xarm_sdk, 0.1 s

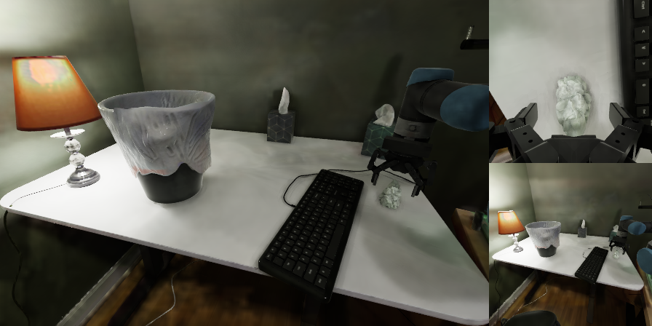R 270 -241 47, 0 0 -100, 98 -18 0, 85. Camera 367 424 389, 44 -78 -44, -88 -48 0
arm.set_servo_cartesian([269.7, -241.1, 47.2, 180.0, -0.1, 79.7])
arm.set_gripper_position(848)

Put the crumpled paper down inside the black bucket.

arm.set_servo_cartesian([270.1, -241.7, 32.7, 180.0, -0.1, 79.3])
arm.set_gripper_position(450)
